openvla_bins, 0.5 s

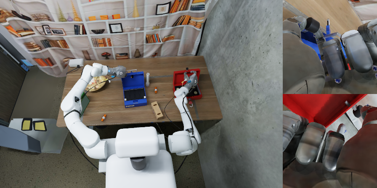R 412 -187 1386, -11 -48 87, -99 12 -5, 36, tips -57 -137 236, -55 -181 235, -27 -142 136, -6 -143 132, 16 -145 129. L -173 -179 1370, -9 -27 96, 99 -13 6, 13, tips -45 158 223, -45 181 225, -21 153 127, 0 156 123, 20 157 118. Camera 1345, -1 -47 -88

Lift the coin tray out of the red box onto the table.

120 175 137 106 131 127 102 128 128 128 128 128 128 128 128 128 128 128 128 128 128 128 128 128 128 128 128 128 0 128 128 128 128 128 128 128 128 128 128 128 128 128 128 128
